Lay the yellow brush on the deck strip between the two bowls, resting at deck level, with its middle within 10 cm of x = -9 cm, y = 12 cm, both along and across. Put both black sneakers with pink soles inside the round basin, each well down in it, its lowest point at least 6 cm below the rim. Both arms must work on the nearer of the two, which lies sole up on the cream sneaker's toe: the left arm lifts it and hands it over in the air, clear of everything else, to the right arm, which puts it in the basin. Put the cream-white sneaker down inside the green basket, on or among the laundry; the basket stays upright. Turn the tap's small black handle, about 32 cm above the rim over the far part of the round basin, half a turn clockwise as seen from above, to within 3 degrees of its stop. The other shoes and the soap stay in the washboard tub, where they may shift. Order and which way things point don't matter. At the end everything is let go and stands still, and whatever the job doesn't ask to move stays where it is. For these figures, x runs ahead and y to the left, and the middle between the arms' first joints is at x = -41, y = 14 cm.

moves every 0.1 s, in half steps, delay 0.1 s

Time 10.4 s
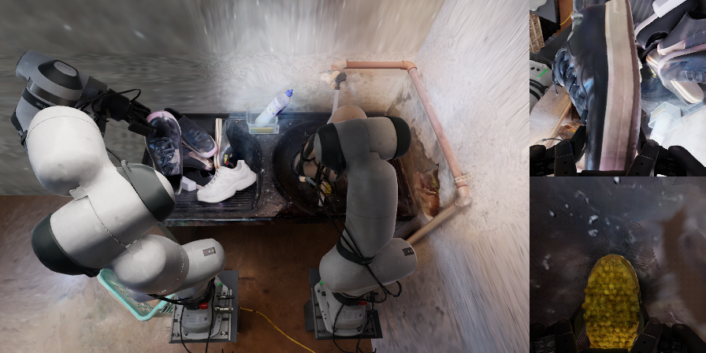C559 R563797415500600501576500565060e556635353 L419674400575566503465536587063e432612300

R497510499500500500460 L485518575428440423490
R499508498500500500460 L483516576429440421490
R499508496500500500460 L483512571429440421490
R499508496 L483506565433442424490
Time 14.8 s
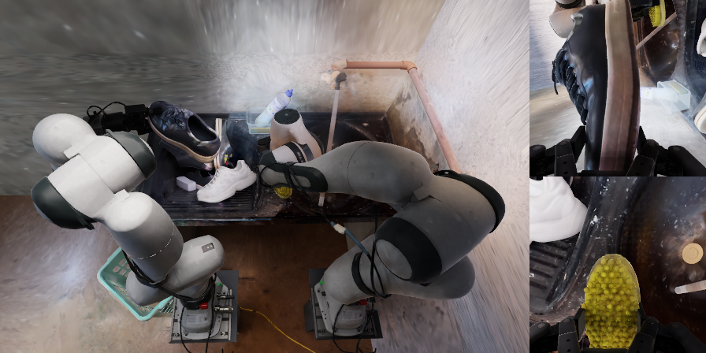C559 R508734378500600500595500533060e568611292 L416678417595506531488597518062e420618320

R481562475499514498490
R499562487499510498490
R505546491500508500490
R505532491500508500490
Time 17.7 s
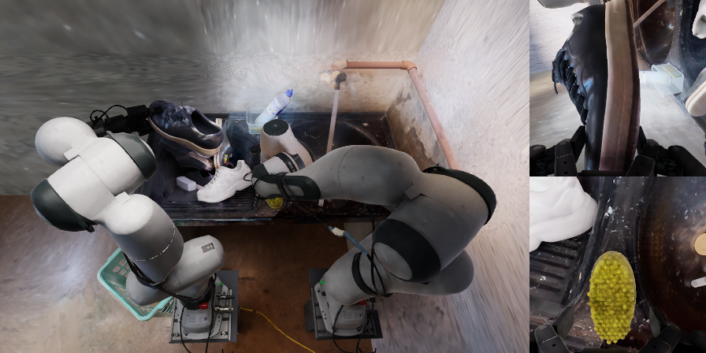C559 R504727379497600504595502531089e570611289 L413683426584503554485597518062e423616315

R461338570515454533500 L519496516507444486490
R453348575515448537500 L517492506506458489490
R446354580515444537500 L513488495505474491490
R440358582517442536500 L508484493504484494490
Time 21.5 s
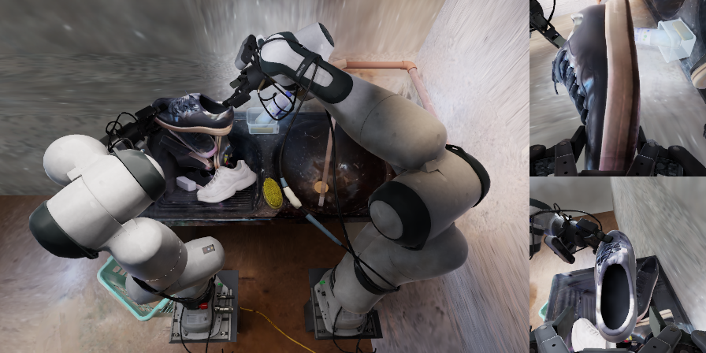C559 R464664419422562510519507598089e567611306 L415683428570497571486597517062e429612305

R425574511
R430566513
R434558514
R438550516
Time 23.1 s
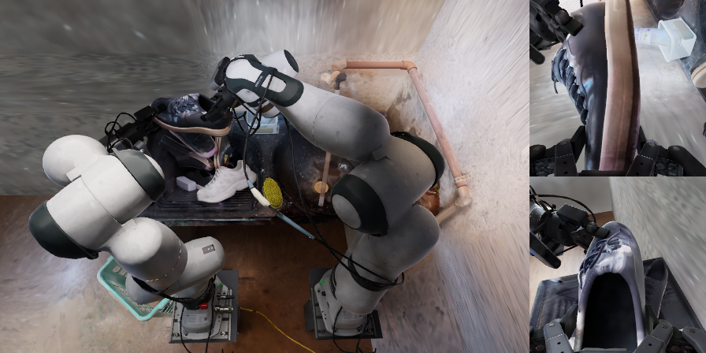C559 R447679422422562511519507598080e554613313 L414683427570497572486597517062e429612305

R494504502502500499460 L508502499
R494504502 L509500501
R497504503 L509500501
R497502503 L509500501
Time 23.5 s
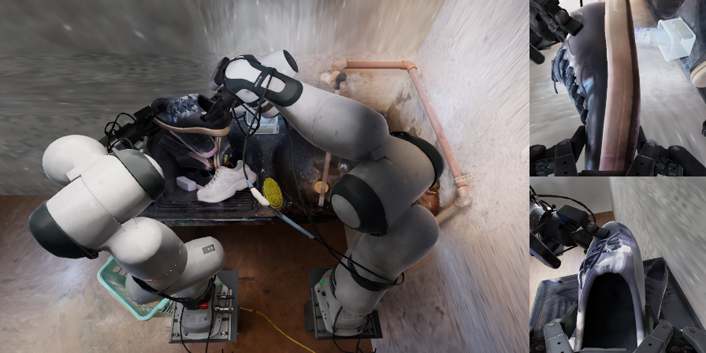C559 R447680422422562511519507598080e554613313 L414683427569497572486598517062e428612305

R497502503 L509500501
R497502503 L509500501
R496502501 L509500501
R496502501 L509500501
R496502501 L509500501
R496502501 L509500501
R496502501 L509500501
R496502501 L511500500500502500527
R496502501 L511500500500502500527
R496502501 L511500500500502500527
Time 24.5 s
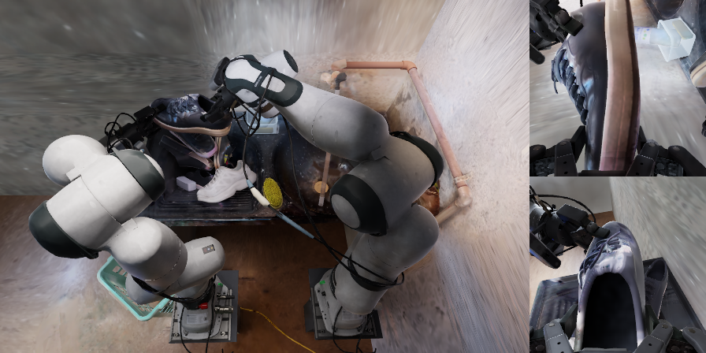C559 R447680422423562511519506598080e553613313 L415683427570497572486598518069e428612305

R497498503 L506500500500502500520
R499492503 L487502484500500500512
R501486504 L468504470
R515484516 L435506436
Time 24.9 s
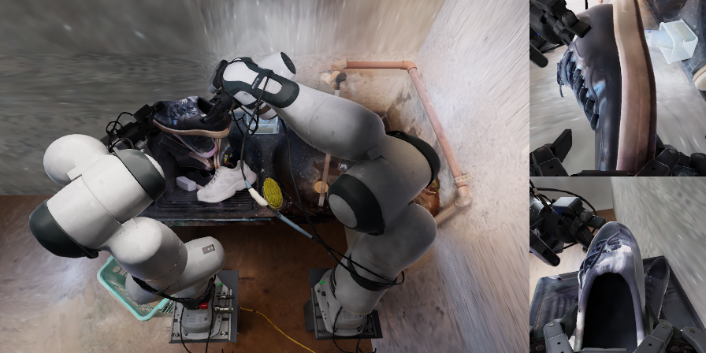C559 R446682421423563510518506598080e553614314 L416682427571496571487597518089e428612305

R528486527 L404510405501500504500
R572496534 L408518410521504526500
R609504534 L424528429544510549500
R646518499497500499490 L455536462562518568500
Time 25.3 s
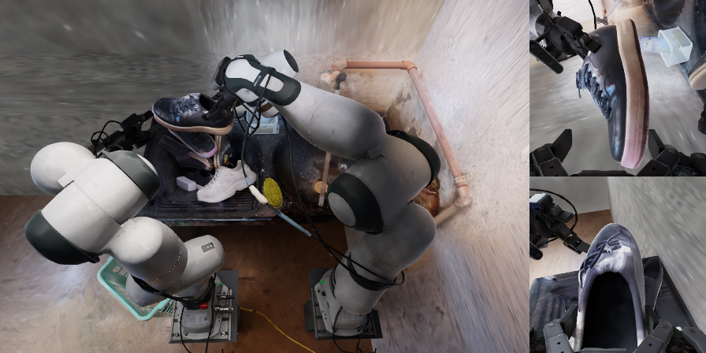C559 R451682427424563514521504598080e554613314 L407681414574495567481594528089e426613304

R669528460 L472548483569522576500
R681534420494496500490 L476554494573524580500
R685532393494494502490 L475558497576524582500
R687530380494492502490 L475556497577526583500
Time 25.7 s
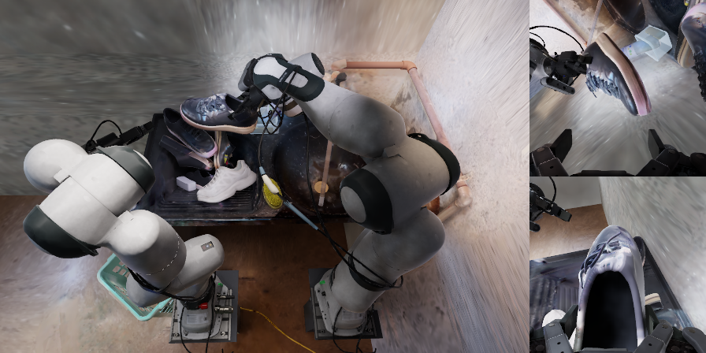C559 R479689427426565517525503597080e565612308 L408684411583502556455561565089e423614308

R684530374495492504490 L477554496577526583500
R680530374495492504490 L479550496577526585500
R675532373496494506490 L479550496579526585500
R670534376498494505490 L477552496579526585500
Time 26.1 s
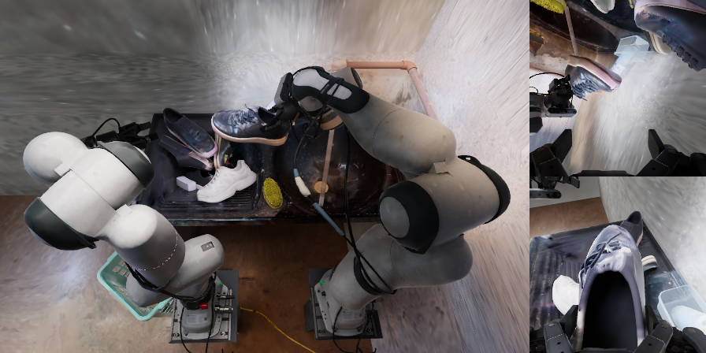C559 R507696418428567517526503596080e578612296 L409687409587515546452512587089e423614310

R666534377498494505490 L478554498580524586500
R664534389497496503490 L487560494584530580500
R662534400497498503490 L496564489586536573500
R661536429499506498490 L503574481586544564500
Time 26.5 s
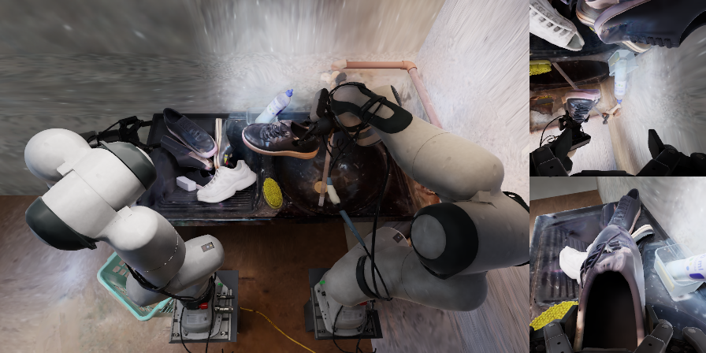C559 R531702409430569519529503596080e586614286 L410692408588526541469466589089e424614310

R658540454500512494490 L507586480588550557500
R649542490501520487490 L511594478586554554500
R644544520501526482490 L513602480587558549500
R634554549501532476490 L513602480587560549500
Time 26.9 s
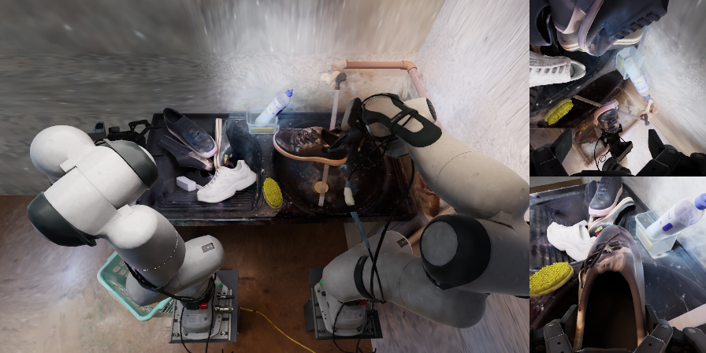C559 R558708410438573529541498591080e588615281 L416700404590532529504427568089e424614312

R628568567500534472490 L514602481587562549500
R616598563494530470490 L512600482587562549500
R605624557492524469490 L511598480587562549500
R575654532487514473490 L513598480587562549500
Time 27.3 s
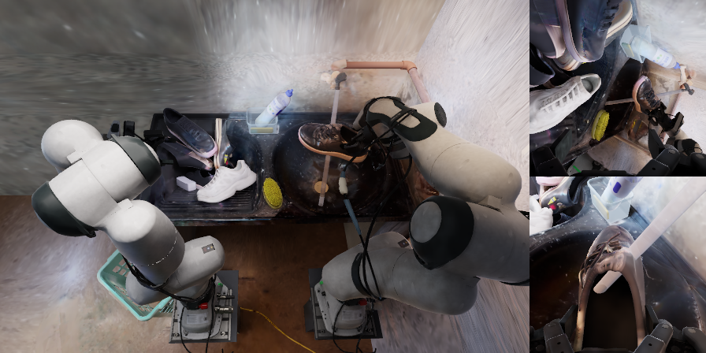C559 R578719420457580541557489582080e583613291 L422711401590542515537411526089e424615316

R553672513486504476490 L514598475586562547500
R534684493485496480490 L517596474588562547500
R526686483485492480490 L520590470588562547500
R521670483486492482490 L526582474583562540500
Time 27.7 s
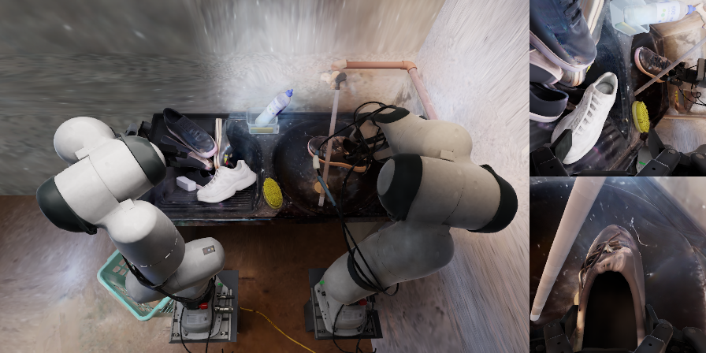C559 R584745421466586537558488581080e572614313 L427724398584554507554420473089e426615316

R521652487489492483490 L532574477576564534500
R513616495492492490490 L523560482558552526500
R504586500495492498490 L510550487543540521500
R501550504500494504490 L494538491528524517500
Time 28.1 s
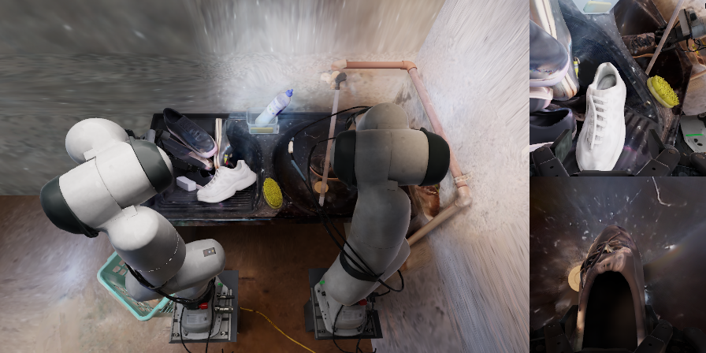C559 R586767418474592531555487583080e559620333 L435731396579562502549440437089e429614314

R500524504503496507490 L483528494518512512500
R489502509504498511490 L476522494511504511500
R480492510504500511490 L476520494508502510500
R477486512504500511490 L476520494506500509500
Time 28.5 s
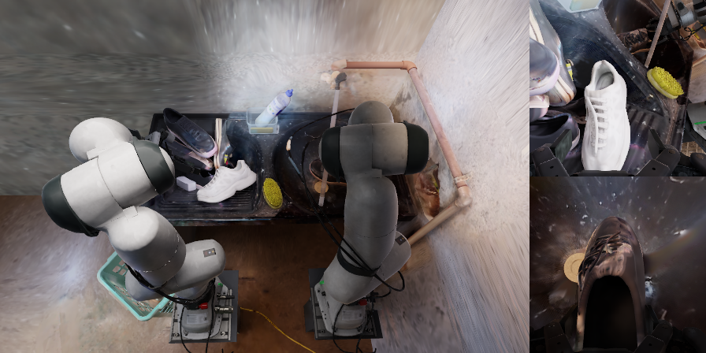C559 R589771417475592530553487584080e556624339 L436732396578563501547444431089e430614314

R476486510504500511490 L476520494506500509500
R477486512504500511514 L481516495505500507500
R477486512504500511510 L485510495
R475486512504500509510 L490502496
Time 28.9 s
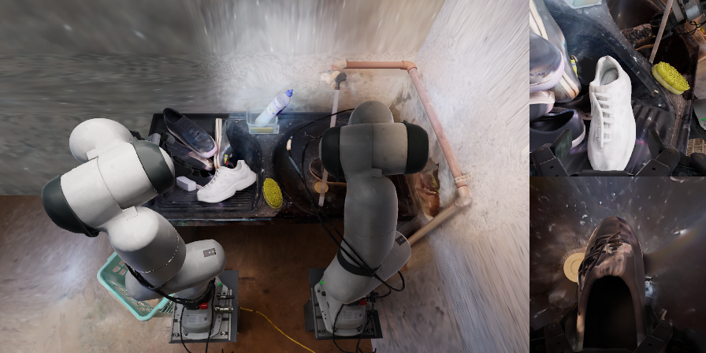C559 R587771419473591531554487583087e556624339 L433734396575566503548448430089e430614314

R483488505502498506500 L495500498
R497496486 L497498499
R506502476
R507504475
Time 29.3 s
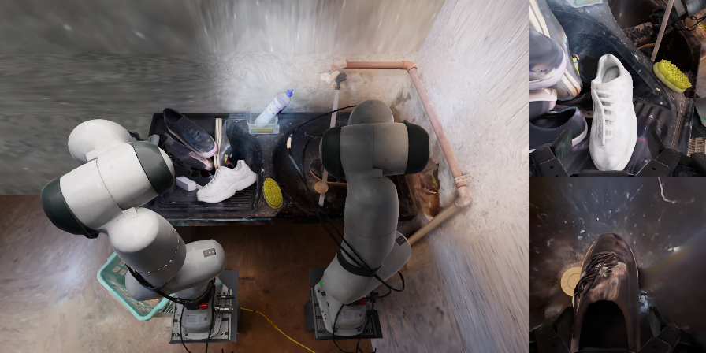C559 R585769421471590533554487583089e556623339 L433734395575566503549448430089e430614313

R506504478
R507502484
R504500490
R505498496
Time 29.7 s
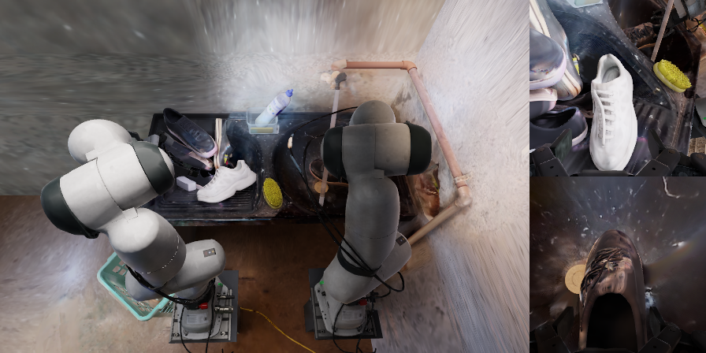C559 R586770419470590532554488583089e556623338 L433734395575566503549448430089e430614313

R504498499
hold
hold
hold
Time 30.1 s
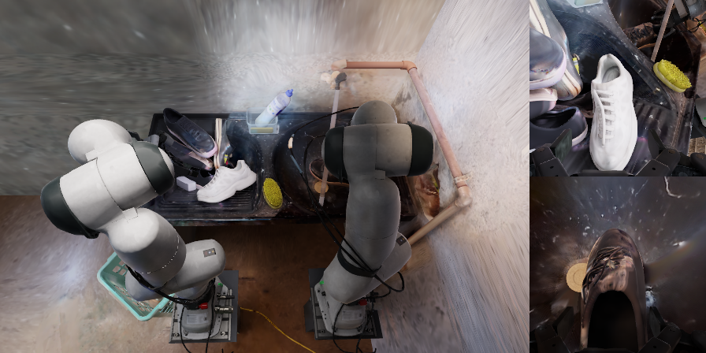C559 R586769419471590532553488584089e557623338 L433734395575566503549448430089e430614313

hold
L509510505497500499500
L516520509495502498500
L533538517488504496500
L547556526483504494500
L545556531483504496500
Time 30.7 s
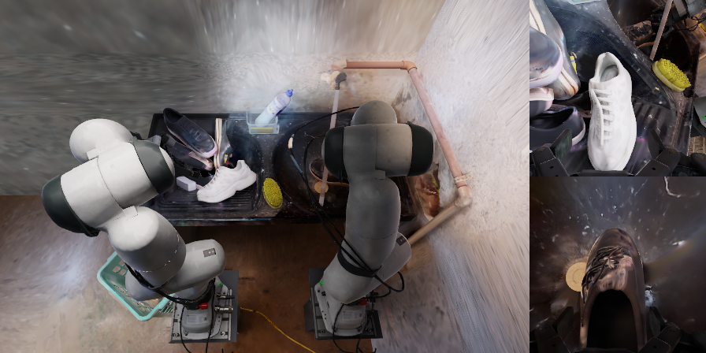C559 R586769419471590532553488584089e557623338 L436737394576565500547446430089e429614316

L536548537485502495500
L523532536490498497500
L511518532493496499500
L518516527496496500500
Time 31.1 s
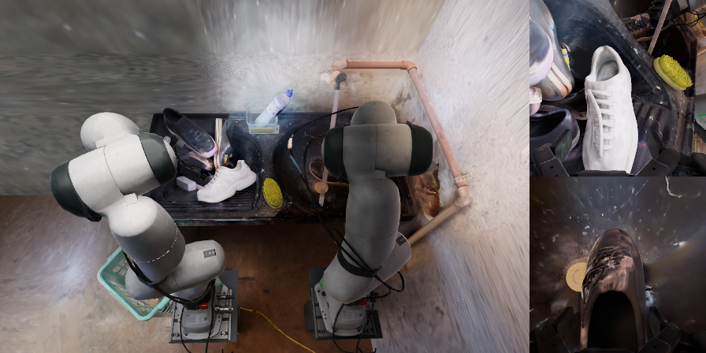C559 R586769419471590531553488584089e557623338 L440743396576564494544441432089e429616322

L527520524
R507486495 L552540522
R511470489 L574560518
R513430478 L585572513
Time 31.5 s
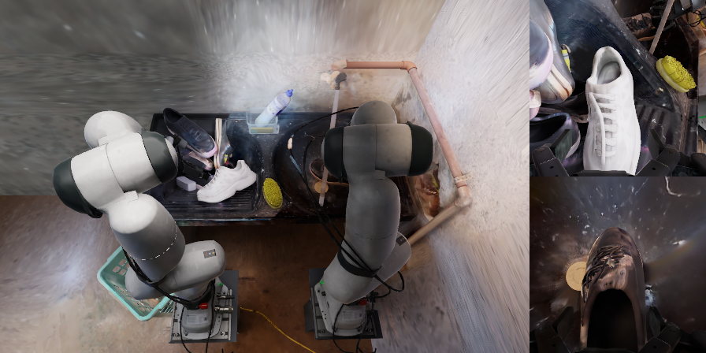C559 R587769418472591531553488584089e558621335 L444746397576564494544441432089e429617325

R509392468 L587574508
R465362467503502507500 L568560507
R423350469505504513500 L551546508
R413380477509504516500 L528528510
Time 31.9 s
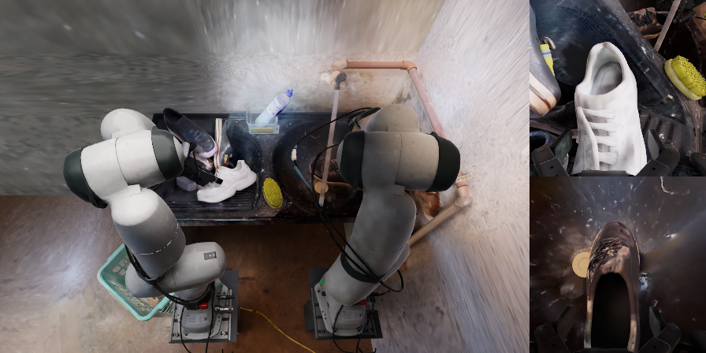C559 R587753414475593527553490584089e568615318 L455755396576564493544440434089e431619329

R392378479510504515500 L515518511
R384376475507504512500 L509510511
R376368475504504509500 L509508511
R373362474503504507500 L509508511
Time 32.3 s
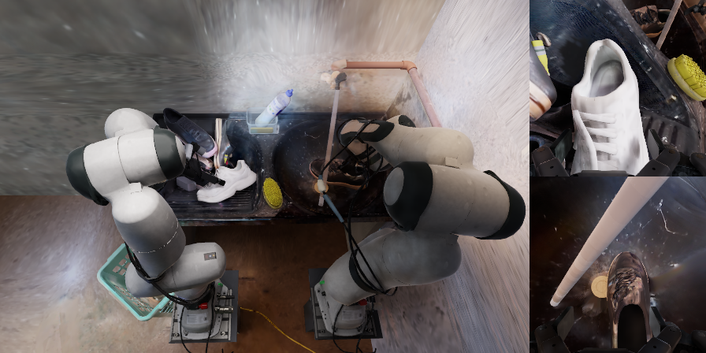C559 R569736413471591529554490583089e580612296 L456756397576564493545440434089e431619330

R371368468499504509500 L509508511502496499460
R371378464497504508500 L508510510502498499460
R366394461494504507500 L507508506502498499460
R361406461491506504500 L505504502499500498460
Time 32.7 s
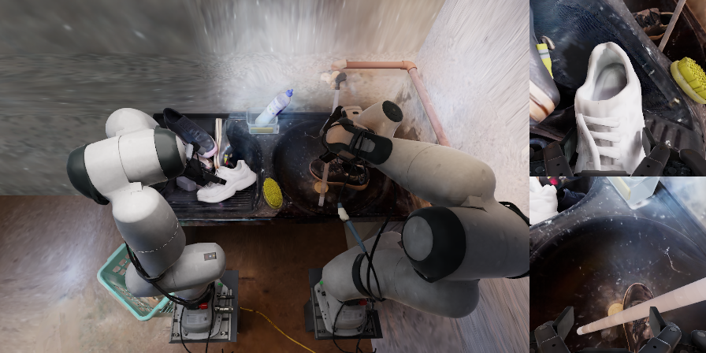C559 R550718410467589531555492583089e582613283 L456756398576565495546441434074e431620330

R358420462489506504500 L502486495499500498460
R355426468486506503500 L496470491499500498460
R349434479486504503500 L485430480499500498460
R340440487487504505500 L473390470
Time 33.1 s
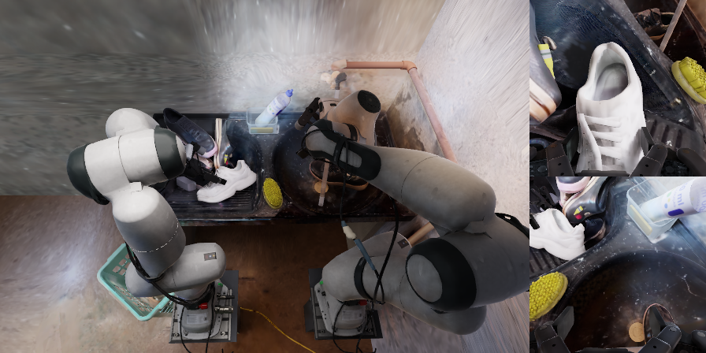C559 R527706405466589530558495582089e581614277 L456756398576565495546441433074e431619328

R331454503485504506500 L452350457496496501490
R325468515485504506500 L437320446493492503490
R322488535483504505500 L419308433489484509490
R319506554483504505500 L407306423486478512490
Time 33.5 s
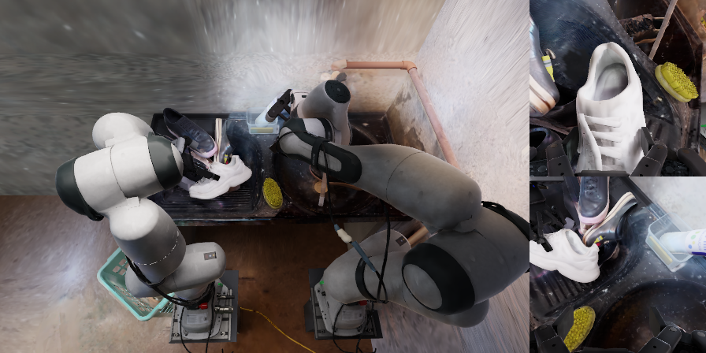C559 R503697405463588529559498581089e576613282 L448739395575566496548441435074e433614315

R318524573484504502500 L395322406481466518490
R318538588486504503500 L388340392480458521490
R317548597486504503500 L380374374479446523490
R318554599486502503500 L376404358478436526490
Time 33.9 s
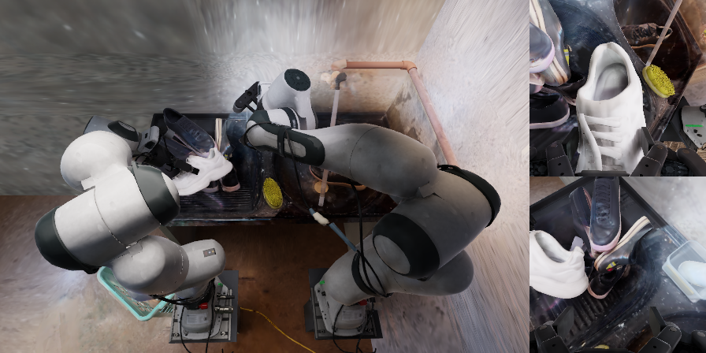C559 R479698413463589526560502580089e564611298 L430717385568573503564443449074e438611291

R316554600486502503500 L378436347478428526490
R314554601489502504500 L379456339479424528490
R323552597489504504500 L383470338479422528490
R333552593490504502500 L382476341480420530490
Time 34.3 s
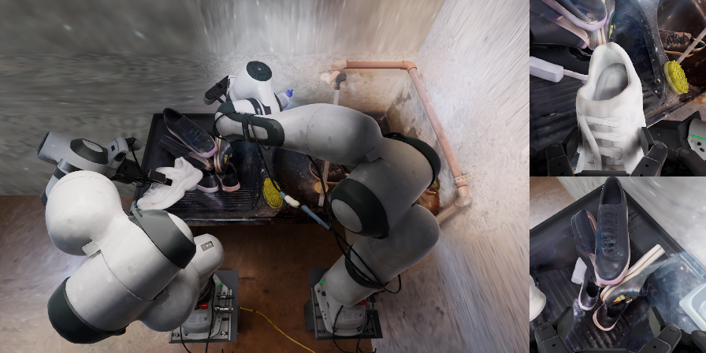C559 R455702424461589524560505579089e550615316 L409712364553583517584450481074e450615272

R370546578492502501500 L380480346482418531490
R402542561491502499500 L376482352483418533490
R442536538490500497500 L379484359483422533490
R468528523490500497500 L386484367484424530490
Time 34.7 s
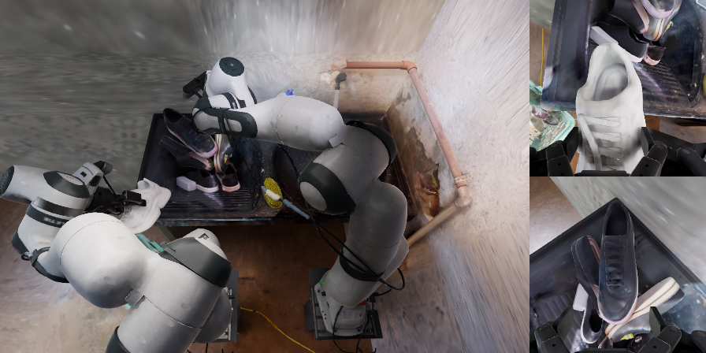C559 R439706434459588524561507579089e540621327 L391711343532591525591462519074e466621263

R485524510492500497500 L411486396486440525490
R493522503492500497500 L434486421490454519490
R496524500491500495500 L463488450492470512490
R495526498490500496500 L479488470494480507490
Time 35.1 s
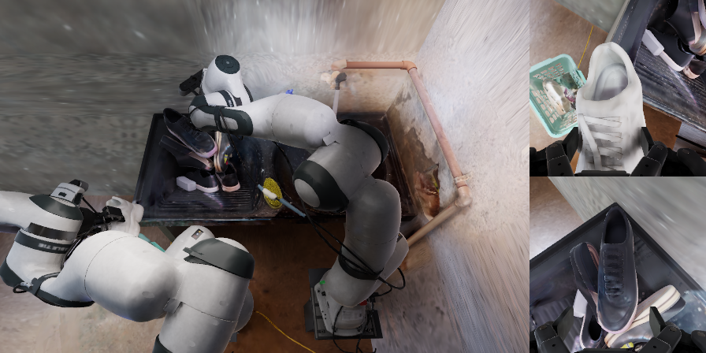C559 R437705435459588524561507579089e537623330 L380711331517595527587472541074e475625264

R496524500492500497500 L487488479495488504490
R495518504 L488488481495490504490
R497510503 L488486481495492504490
L488486481495492504490
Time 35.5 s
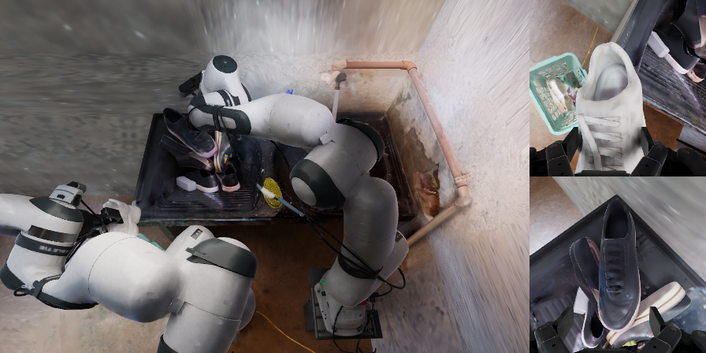C559 R436709435461590521562509578089e536625331 L379711330516595526586473544074e477626264

L490486485497492503490
R504496499 L491486489499494503490
R503496497 L495490493
R503498497 L499494496
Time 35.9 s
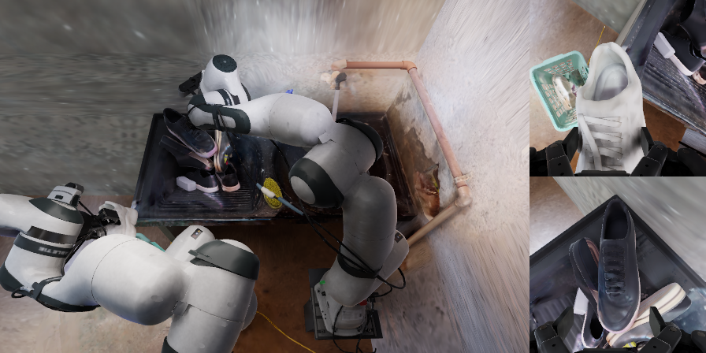C559 R436709435461590521562509578089e536625332 L378709329513596526585475547074e478627263

R503498497
R503498497
R503498497
R503498497
R503498497
R491504506 L486514493499498498490
R478510515 L468528485499494498490
R447524539 L432560469501486497490
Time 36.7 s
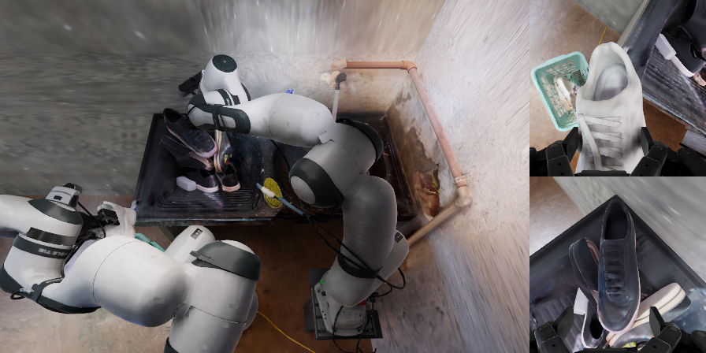C559 R436709435461590521562509578089e535626333 L378710328514595526584475548074e476625264

R418536563 L395588458501478497490
R400556577499500498500 L372612450500474496490
R389574583 L363628443500474496490
R398592573 L366640446498478494490
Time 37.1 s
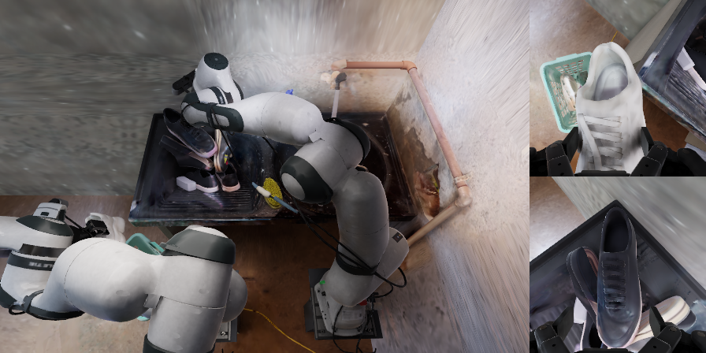C559 R426714443462590520562509578089e529635340 L361725319510595530575473560074e461618270

R411602562 L372648455498478494490
R425604550 L390660473499482496490
R435598541 L403674485499484496490
R447574534 L429686496497490497490
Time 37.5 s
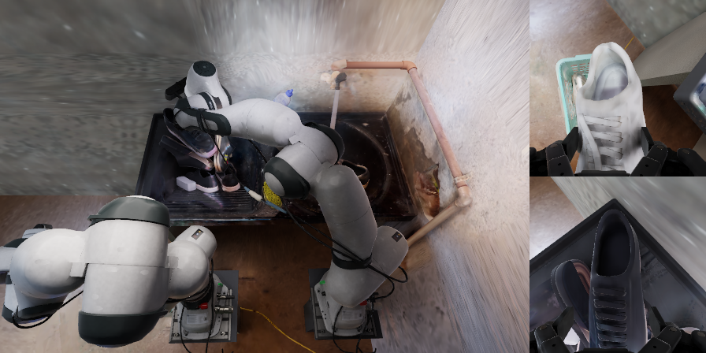C559 R418728448462591519562509578089e522646347 L347743315509594534567469567074e439613282

R455554527 L450696499495494498490
R463530521 L474700504491498499490
R472514516 L490704506490502502490
R477508512 L502704510490504502490
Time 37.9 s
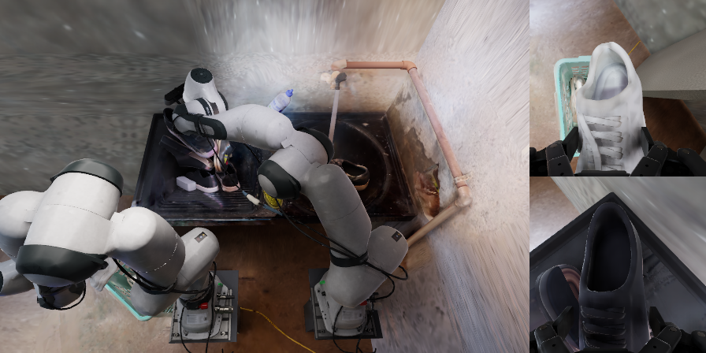C559 R415733450462591519562509578089e519653350 L343768318509593536563467570074e413617303

R481506507 L510704513490504502490
R484504504503500501460 L515702511492504501490
R488502503503500501460 L516702509492502501490
R490504502503500501460 L519700503494502502490
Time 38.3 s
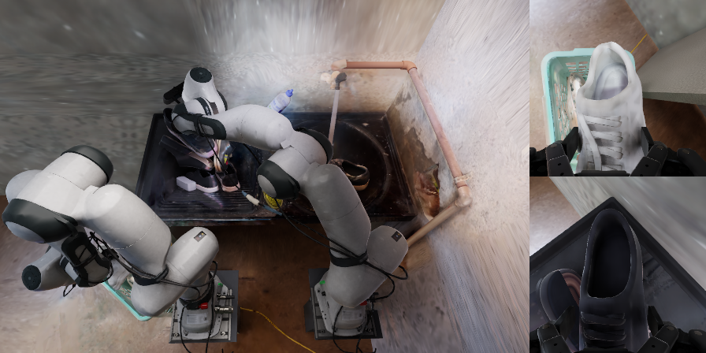C559 R414732451462590520562509578075e518654350 L345799325509594534564468570075e391635322

R492504501502500499460 L519698503494500502490
R492490497502498499460 L520698501494500502490
R494474491502498499460 L522696500494500502490
R510438470502498499460 L521696498492500501490
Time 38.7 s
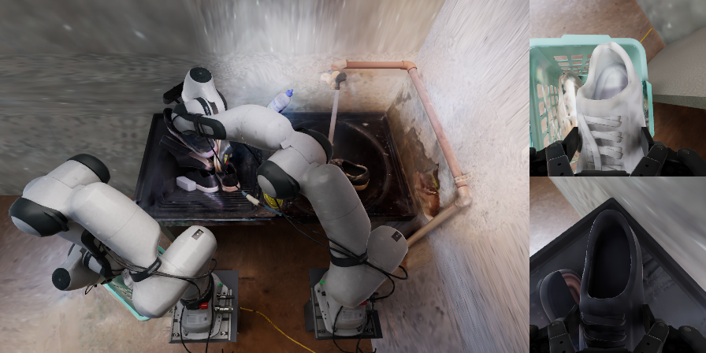C559 R414732451462590520562509578075e519652349 L347826330509593535564468569075e377657330

R525402449 L522696495492500501490
R555374417 L524696495492500501490
R585362390 L525696492492500501490
R618372370 L523684488492500501490
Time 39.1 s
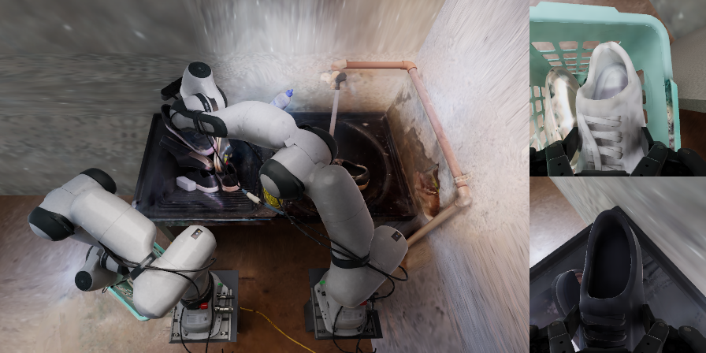C559 R417720446461590521561508579075e523643344 L349849333510593535564467569075e371678334

R642388361497500497490 L522670485493500503490
R671418367491500495490 L516640481493500503490
R688444377489500494490 L514616477493498503490
R698472392488498492490 L511590474493498503490
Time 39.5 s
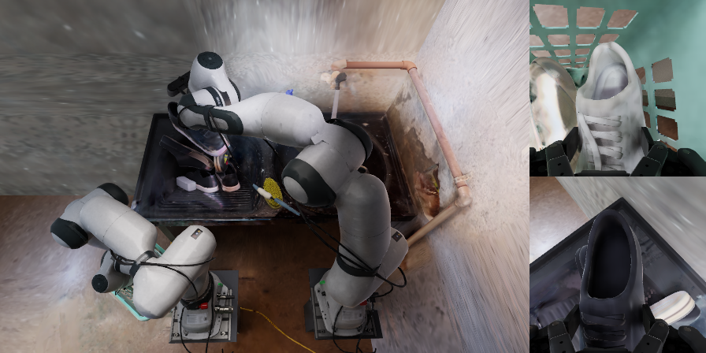C559 R436706431465592519562508578075e536625331 L350870334510593535565467568075e370698335

R701488404485498491490 L511574474493498503490
R698498414485496491490 L513554473492496501490
R692500420485496491490 L515542472492496501490
R687498425486496493490 L517526474491494499490
